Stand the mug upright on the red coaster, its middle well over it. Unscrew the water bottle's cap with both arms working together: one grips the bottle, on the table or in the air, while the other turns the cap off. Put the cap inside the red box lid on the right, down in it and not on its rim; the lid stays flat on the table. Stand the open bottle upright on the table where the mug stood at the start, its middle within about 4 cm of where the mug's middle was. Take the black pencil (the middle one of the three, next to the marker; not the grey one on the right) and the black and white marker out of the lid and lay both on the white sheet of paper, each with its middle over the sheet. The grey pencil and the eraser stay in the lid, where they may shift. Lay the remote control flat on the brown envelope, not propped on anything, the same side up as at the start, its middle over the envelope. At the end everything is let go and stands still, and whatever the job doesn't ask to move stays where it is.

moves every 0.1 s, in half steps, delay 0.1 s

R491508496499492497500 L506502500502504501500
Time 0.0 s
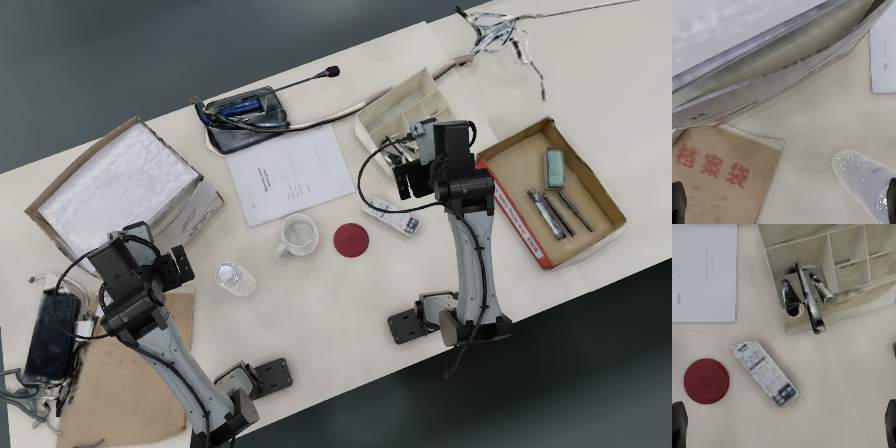C576 R543755345484588545594500533099 L412755297482588544594502534098

R479516494499484497500 L511504498504510500500
R452536486496460492500 L527508497511522500500
R429548480497440490500 L542506496520534499500
R405560473498418489500 L560508495526544499500
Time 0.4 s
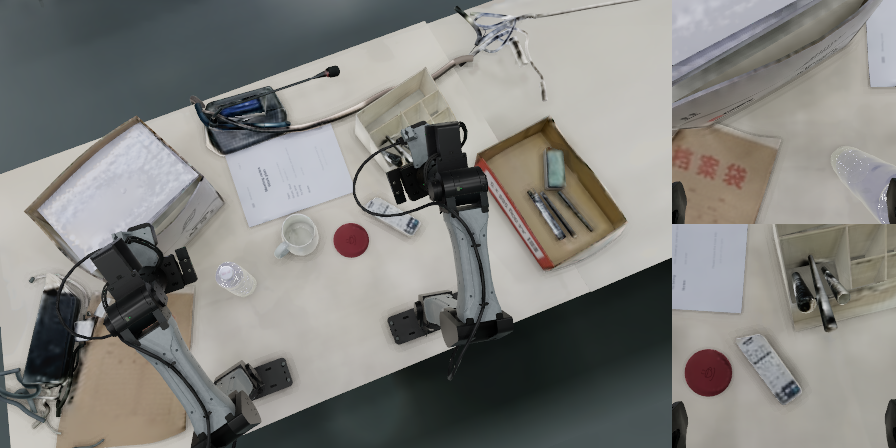C576 R539760344482590540591499543099 L414758297485588545595501530098

R392566468496406488500 L568510495529552498500
R386572464496400488500 L573512498531558497500
R383578465494396487500 L575512500531562497500
R385582465492396486500 L577512501533564497500
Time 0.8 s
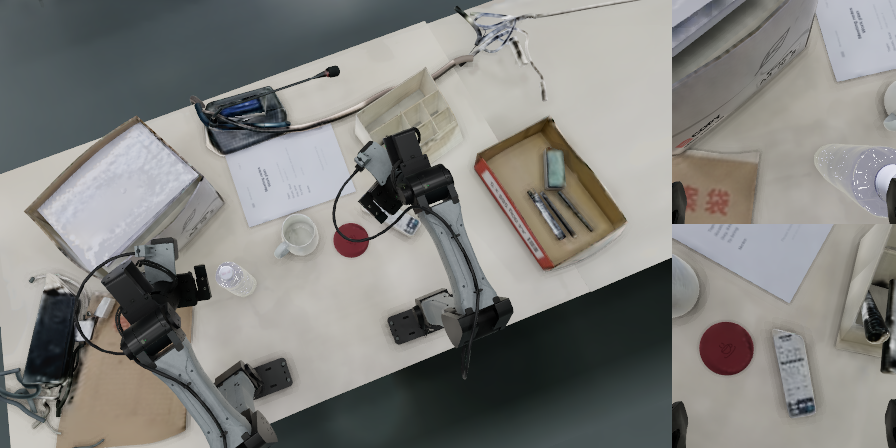C576 R522771339474593525562496579099 L422762295497582557600498508098

R385582465493394489500 L578510502534564496500
R386580464493400491500 L577506501533562497500
R386580462493402491500 L574504502535560498500
R390576463496422494500 L559498503530548499500
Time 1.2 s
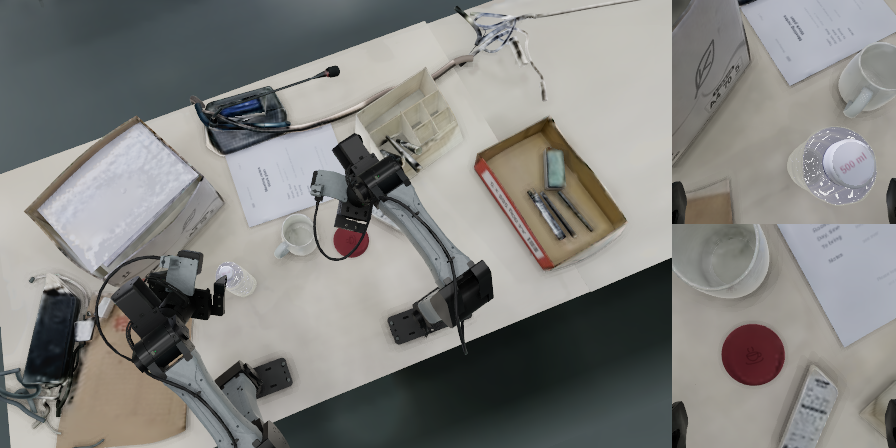C576 R503785333474597505513499599099 L433767293517574565598495480098

R390570469498438499500 L548494503527540497500
R407552476499462504500 L532488506522526500500
R422542479499478504500 L521486506517518500500
R447522489500490506500 L514484503513512500500
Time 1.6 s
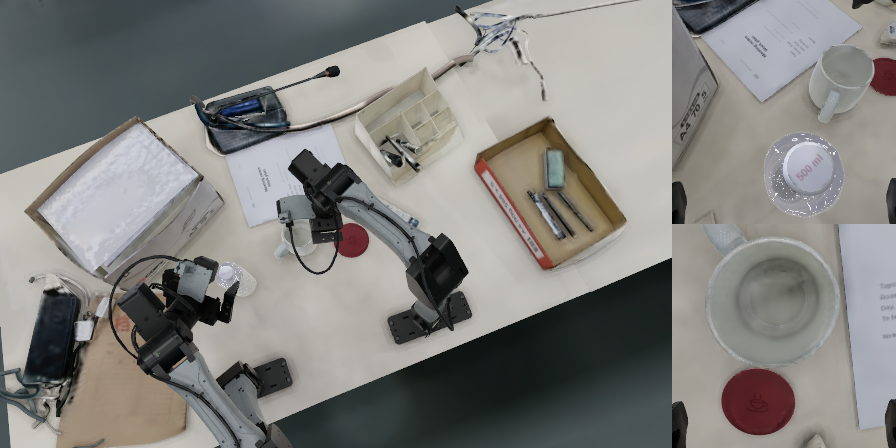C576 R488798328479598495483501598099 L438768293528568567593497464098

R462510492500496506500 L512486502509508499500
R478502496 L509488504509506499500
R484502496 L509488504508504496500
R486502497 L507490503507504498500
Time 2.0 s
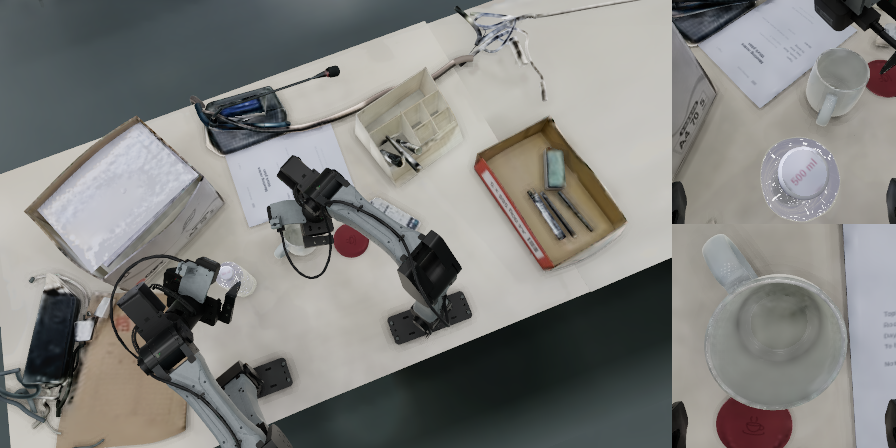C576 R483800327478597495480500598099 L439768294530567568592498461098

R488502498 L504494501
R488502498
R488502498
R491502496
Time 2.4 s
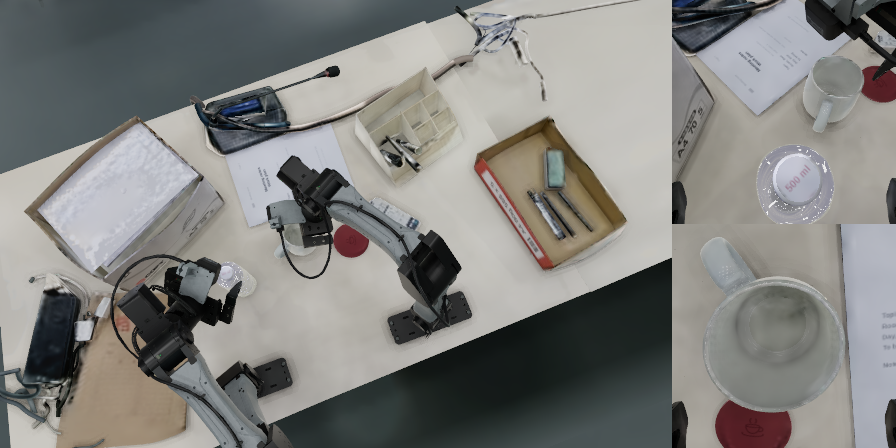C576 R483800327477597495480500598099 L440767294532565569591498460098

R493500497
R494498498
R496498499
hold
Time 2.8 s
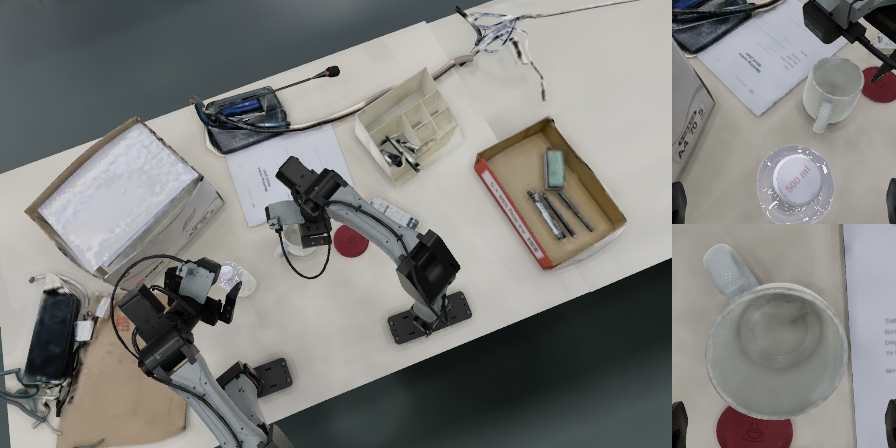C576 R482801327477597494479501598099 L440766294532564570591499460098

hold
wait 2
R496508500 L500512500503502497500
R493516497 L502524501508504495500
R490538492 L507552503519512488500
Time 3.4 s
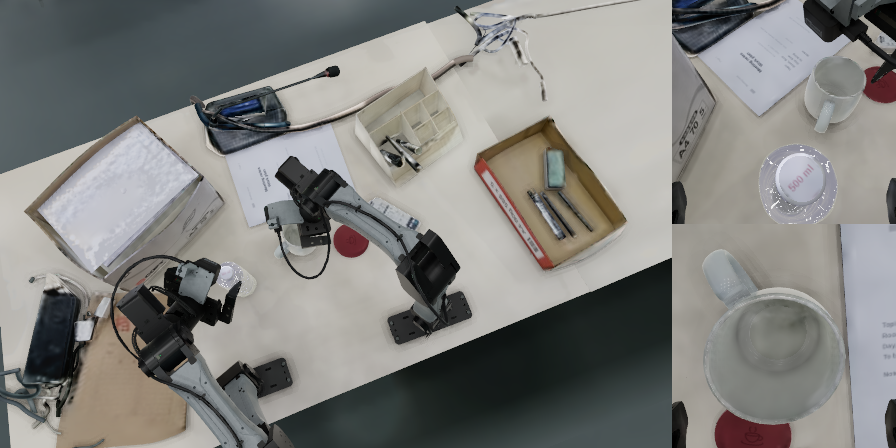C576 R481801327475597495479500598099 L439768294532564570592499460098

R493558485 L514572503532518482500
R498574482495502492500 L522590504541524477500
R501576485495502492500 L528594504546528474500
R502566488496502492500 L532592506546528474500
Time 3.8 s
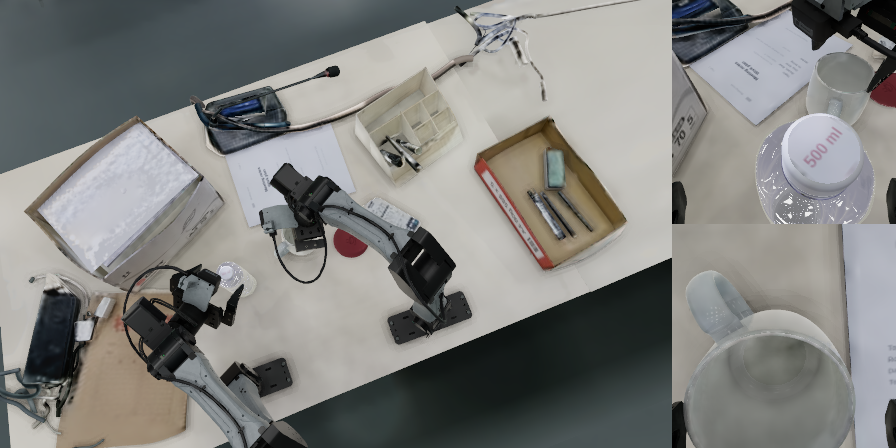C576 R477808327473596495479499598099 L439783295539550577589499455098

R506558489496502492500 L530588507544526474500
R509540493498502493500 L528576506535520475500
R513526494498502493500 L526566503525514478500
R514516497500502494500 L523552502514510480500
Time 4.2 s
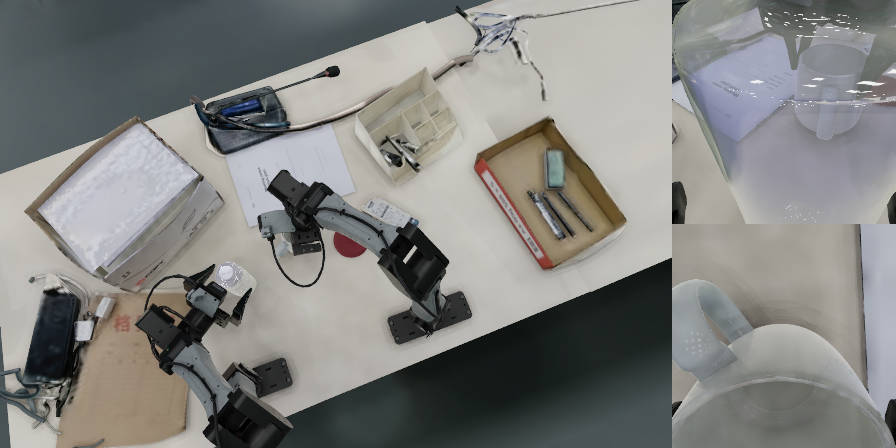C576 R475815326474596494479500598099 L441801297551529581584503446098

R514514497500500494500 L522542500505506481500
R515514495500500494500 L515530499498504482500
R515514495500500494500 L514520497494502483500
R511512498 L513510499494502487500
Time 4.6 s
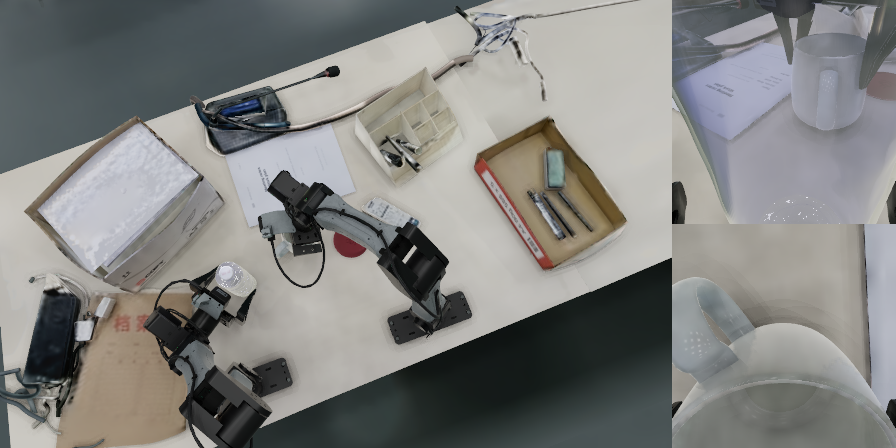C576 R476816325475597494479501598099 L442808297553522582583504445098

R508506501 L511502498495504490500
R506502502501500498472 L511500500495504490500
R502500501500500500472 L508498501498504493500
R502500501500500500480 L505496504
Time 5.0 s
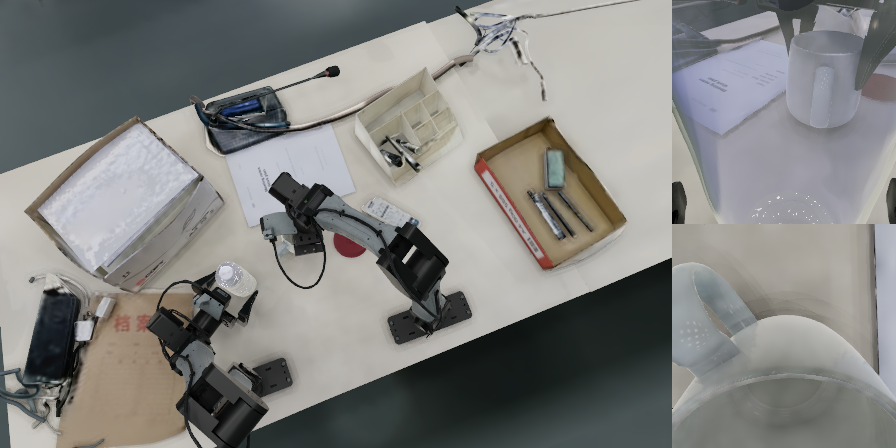C576 R477817325476597494479501598092 L443810296554522581583500445098

R502500501500500500480 L506498502
R502500501500500500480 L504498501
R502490501 L501496503499500497460
R502482501 L499496502501500498460
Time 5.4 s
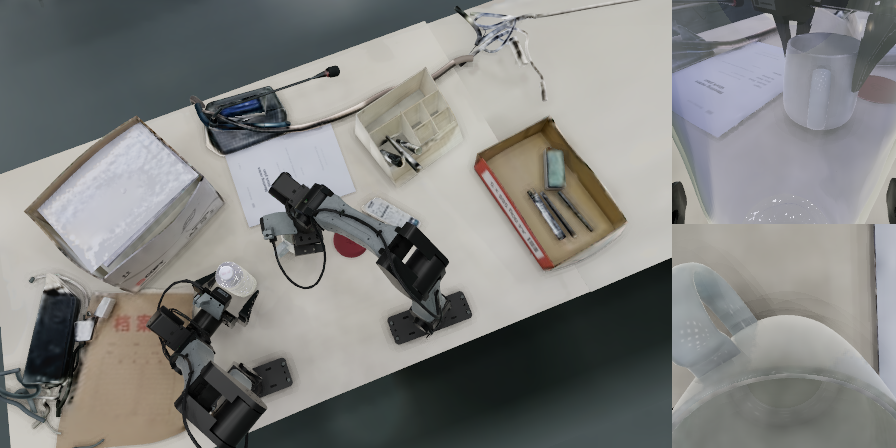C576 R477817325476597494479501598092 L444810296555521581583499444088

R501460503 L499498502500500500461
R499438504 L497498501502500501479
R491432507 L497488501502500501481
R477430515507500511490 L497480501501500503481
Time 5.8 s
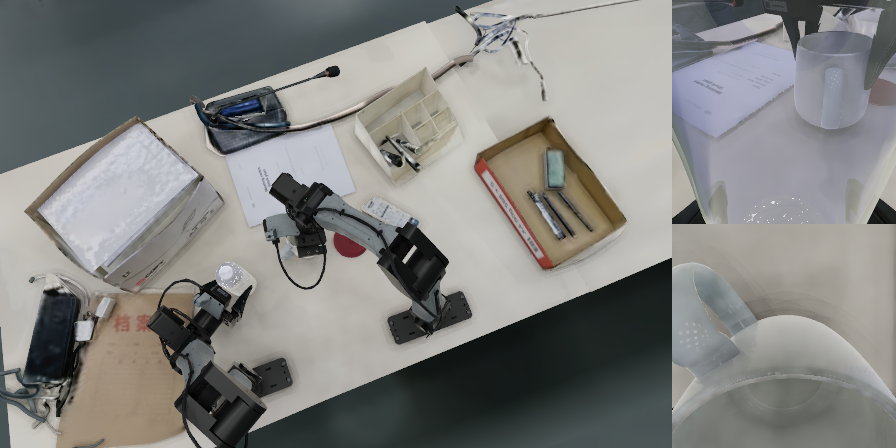C576 R480815323482598491480505598092 L444810297556521580583498444058

R477440515508500514490 L497462503501500503481
R481452510506500513490 L493446506506500507490
R484458509507500511490 L490452509507500509490
R485458507505500510490 L491466507506500507490
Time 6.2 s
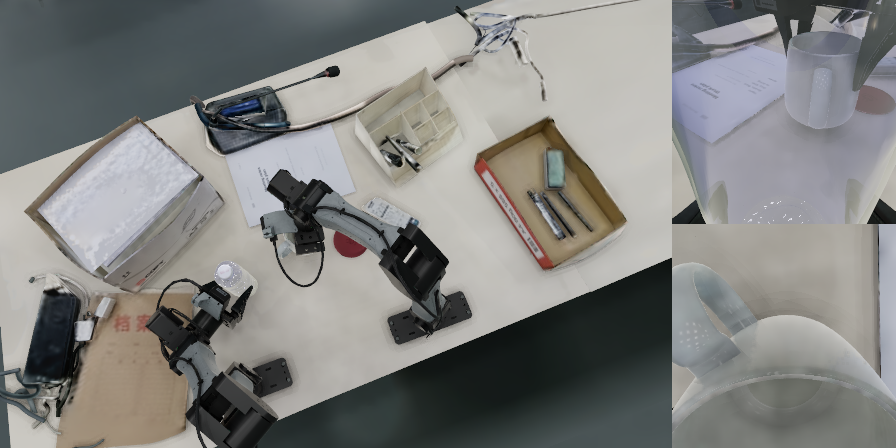C576 R479813324481598492480504598092 L445805296556521580583495444058

R485458507505500510490 L493480506
R485458507504500512490 L493486506
R485462507504500512490 L493486506505500504490
R489468502503500510490 L493486506504500506490
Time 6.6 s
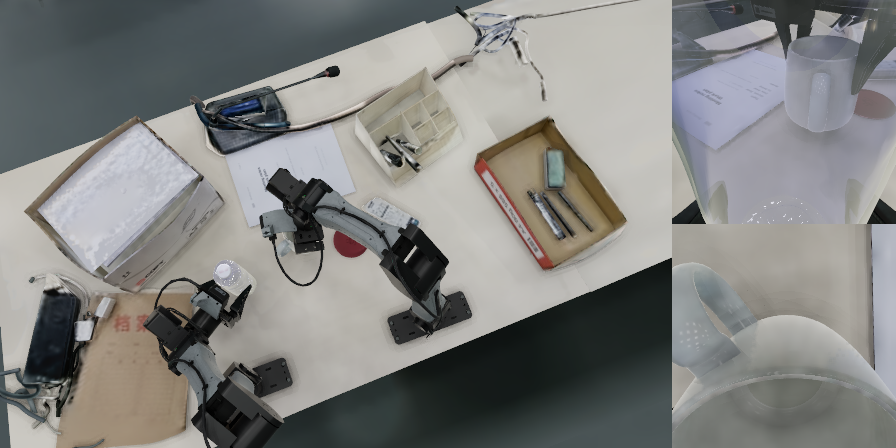C576 R478811325480598493480503598092 L444803296556521580583495444058

R493474502502500507490 L493486506504500506490
R496482500500500506490 L494490504
R496492499 L497496501
hold
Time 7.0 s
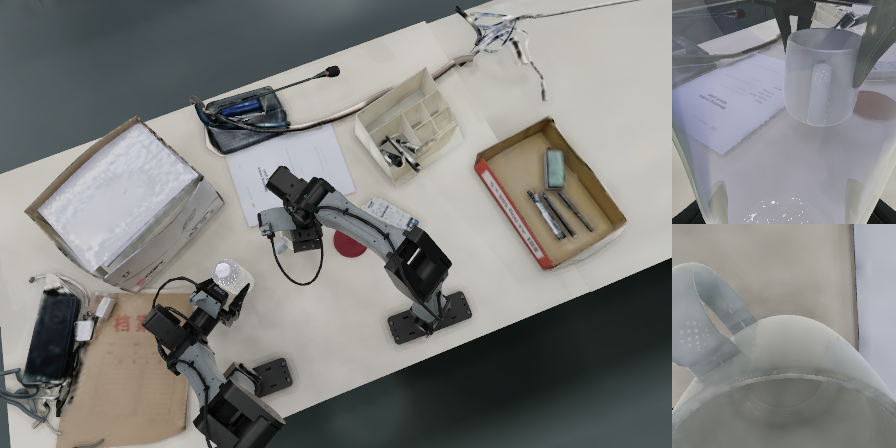C576 R477808325477597494479501598092 L444802297555521581583498444058

hold
hold
hold
R506502500500508500490
R511502500500518500490
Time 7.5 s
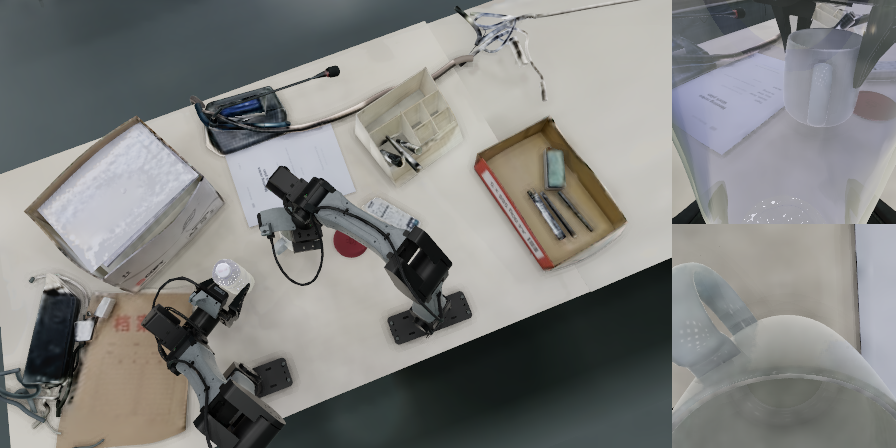C576 R477807325476597494479501598092 L444802297555521581583498444058

R526502499501540498490 L501498503
R539508498501560498490 L503498503
R556516498498582495490 L515496512500506500490
R566520501498596493490 L527498519498508495490
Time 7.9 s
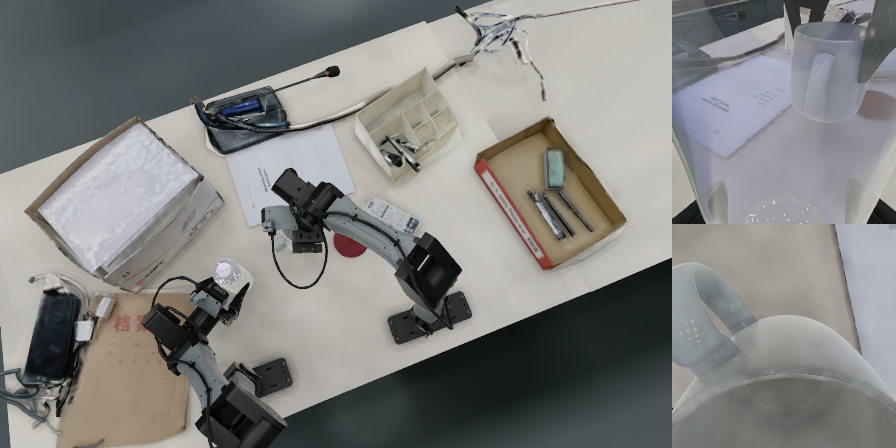C576 R479805324472596499498500600092 L444801298555521581582502443058

R569520504497606490490 L548496531493512491490
R572520508499612491490 L564500535487514484490
R571520510499614491490 L576512541476514478490
R573520510501616492490 L578522548472512479490
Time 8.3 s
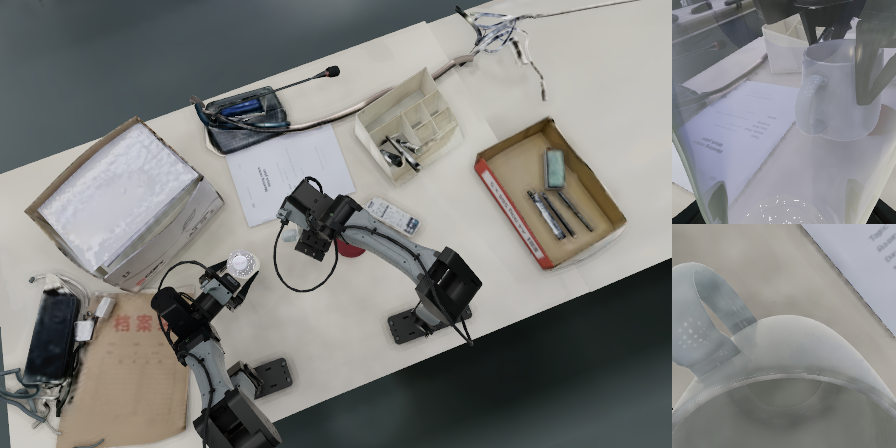C576 R488805323476596510546502589092 L452795305564518575574514434058

R572522512501614492490 L575534551468510482490
R575524511502612490490 L568536558473508486490
R578532508502598490490 L559532565479508492490
R583540506504584489490 L556532568485508494490
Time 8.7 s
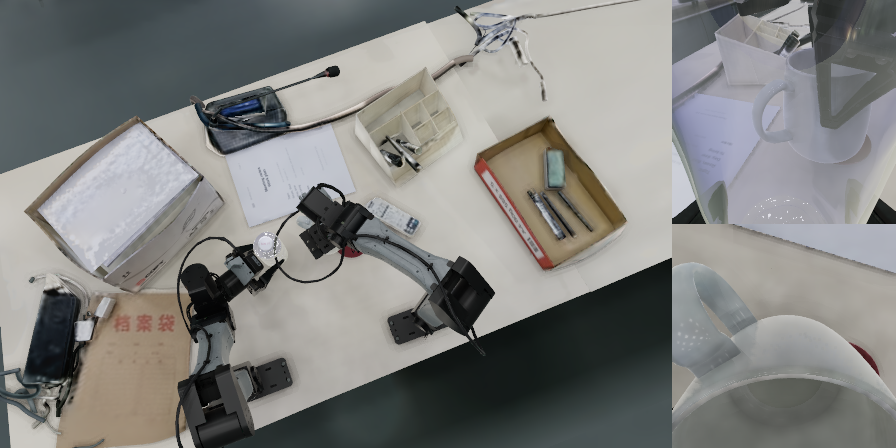C576 R496805323483597519585504553092 L466798313575519563564504423058

R577550505504558489490 L547532558488506498490
R569558509504538489490 L541530550490504498490
R553556513506522489490 L526522538494500500490
R543552512505514487490 L517516530496498500490
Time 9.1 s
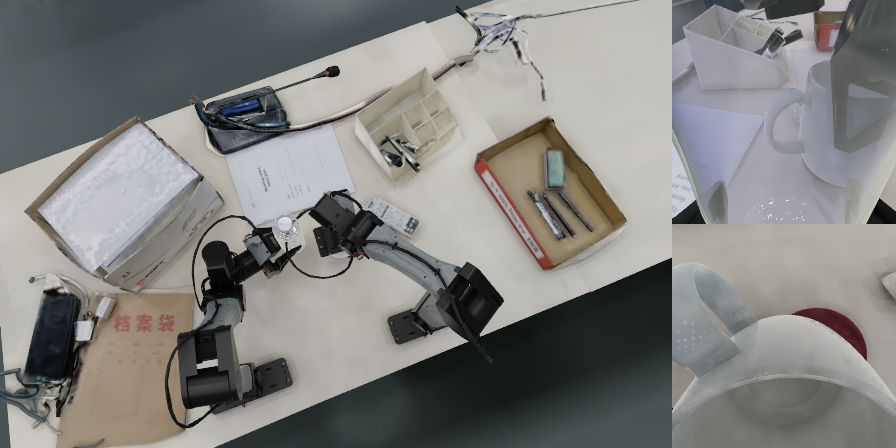C576 R505810322489597521596505528092 L476802321581520555557500418058

R533538510507508488490 L504514518496496500490
R528530511507506488490 L500510513496494500490
R528526511505506487490 L496508509497494501490
R526522510505506487490 L497508507497494501490
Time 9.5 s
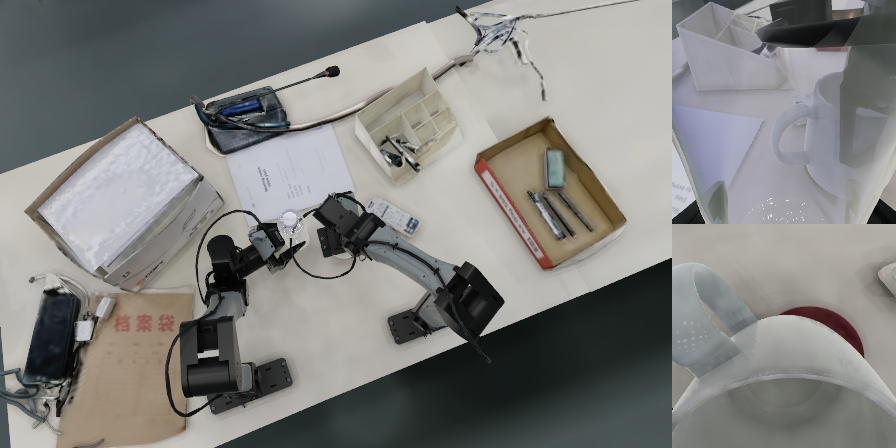C576 R506813322490597521597505526092 L478803323581521554556499417058

R526522510505504487490 L497508507
R526522510505504487490 L497508507
R526522510505504487514 L497508507
R522518508504504489508 L497506503
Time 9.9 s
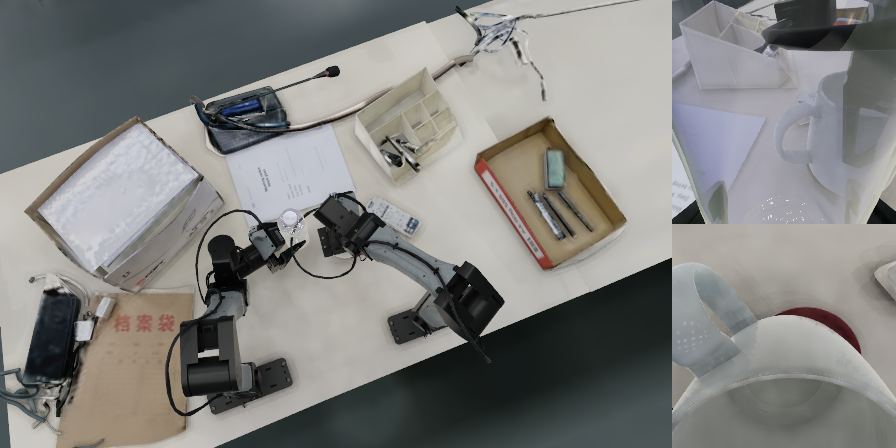C576 R507814322491597522597503525092 L477803324580521555557499418058

R515514506504502491506
R513514499500502494500
R508514495
R508512495498500495500
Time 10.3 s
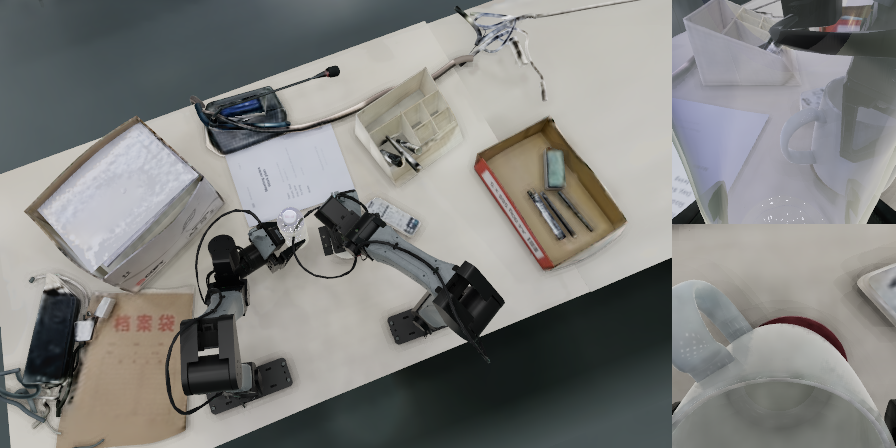C576 R508814324493596525597501524098 L477804324580522556558498419058

R508510495498500495500
R508510495
R507510494
R507508494
R506508496
R505506498
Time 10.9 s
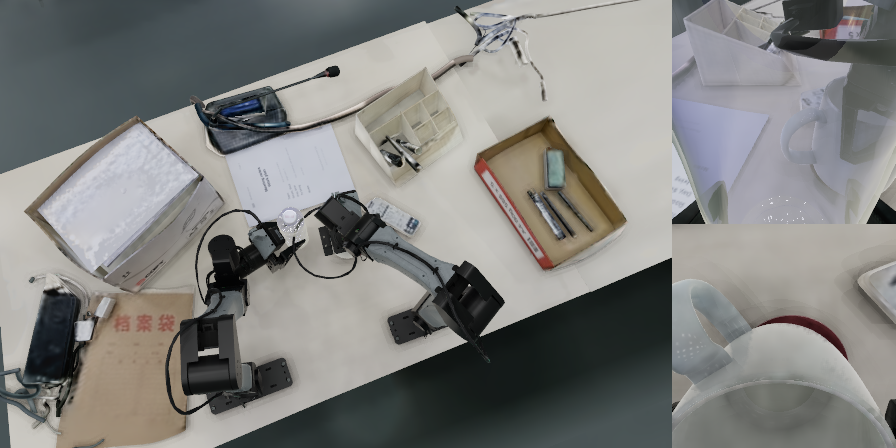C576 R508815324493596525597501523099 L477804324580522556558498419058

R505506498
R504504500
R504504500
R504502500
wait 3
R503494499
R501488498
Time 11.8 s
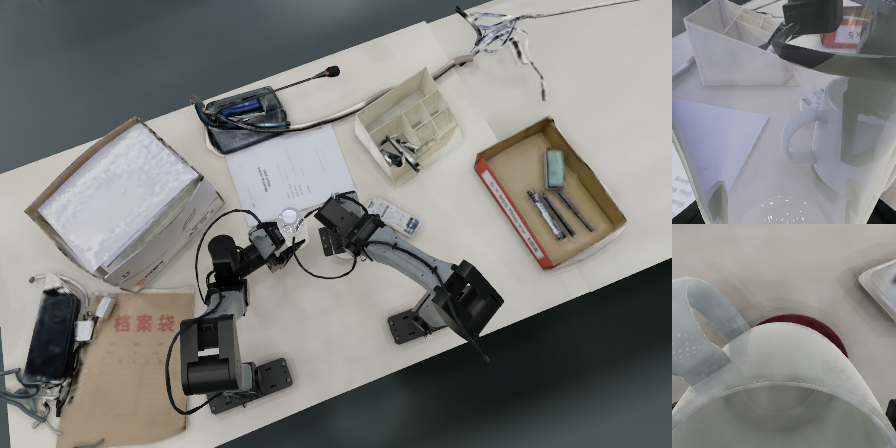C576 R508816324494597525597500523099 L477804324580522556558498419058

R498466499
R491444501
R478404509505510510500
R461374518507520522500
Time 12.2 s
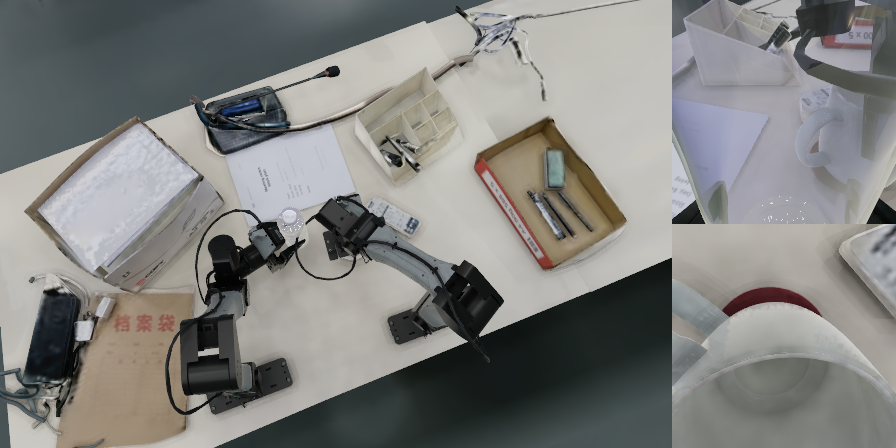C576 R513814320502598520597493524099 L477804324580522556558498419058

R454344519503548537500
R454328515499570549500
R453320510495598560500 L500500500504500506490
R454320504489616570500 L500500500507500511490
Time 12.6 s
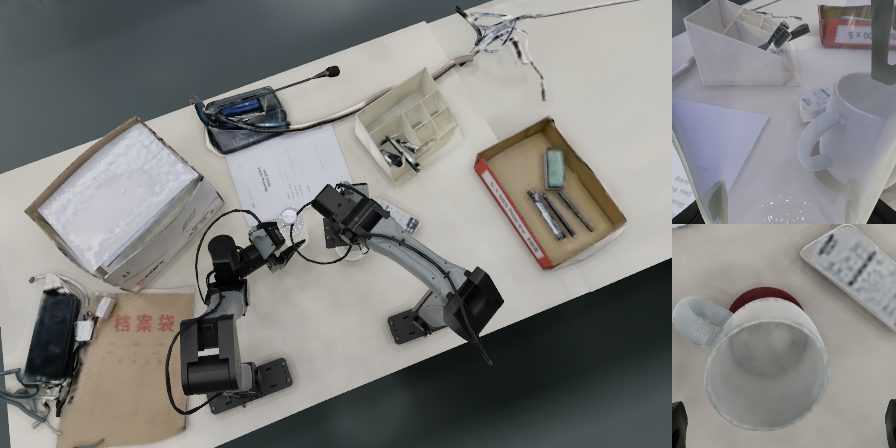C576 R513794322503598518600496502099 L477804324580522556558499419058

R440342495484618571489 L500500500512500519490
R426364487483612568489 L500494504520500527490
R400404477483592558464 L499490508527500531490
R383430469483576551469 L498490510528500534490
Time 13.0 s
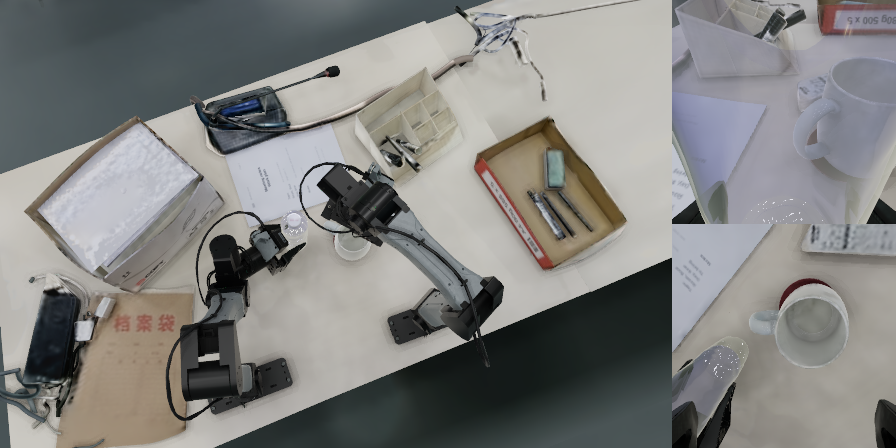C576 R508773322490598517584518450080 L477805323579527556557504418058

R382452462484558543480 L495488513529500532490
R391458466486548537493 L496486516527500531490
R415460475490536533500 L496484516523498524490
R434460482493526530500 L497482518519498518490
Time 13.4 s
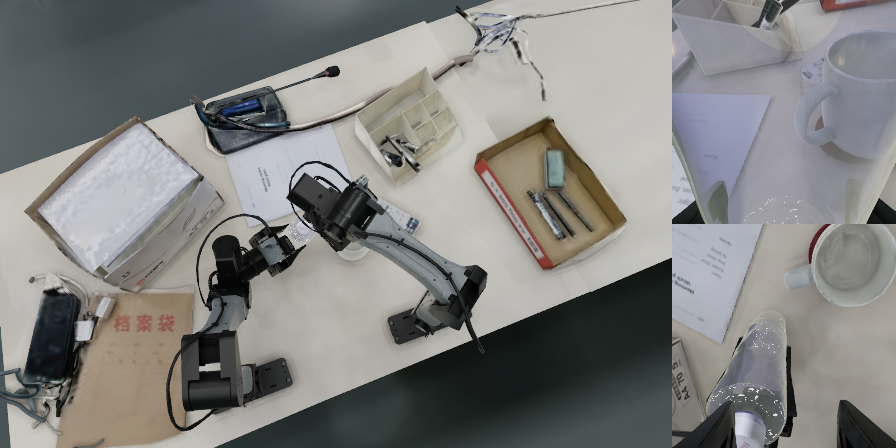C576 R494770318485598516566522428051 L477806322575533557554518418058

R453458489496518528500 L496482516515498512490
R463458490498510527500 L497484514512498509490
R467460492499506525500 L500484513509500505490
R467460492500502523500 L500484513507500505490
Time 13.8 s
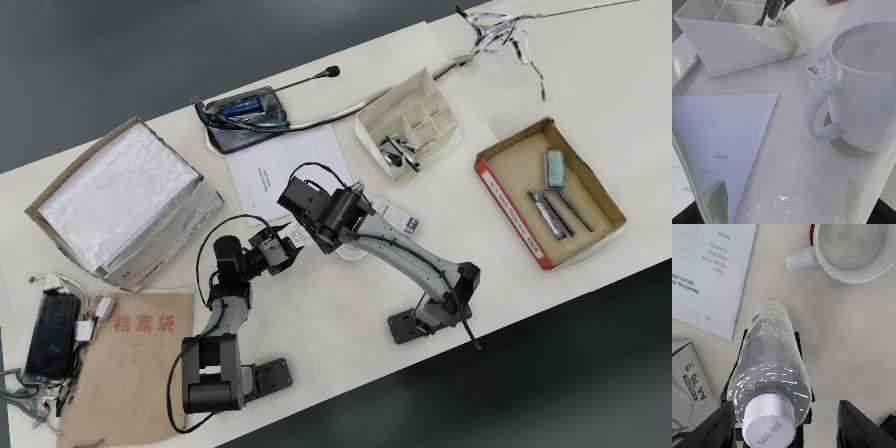C576 R491770317484598515559522422051 L477806323573534559554525419058

R469460491500500523500 L500486511505500504490
R469460491500500523500 L499488508
R476470489499500519500 L499494504
R485478490499500515500
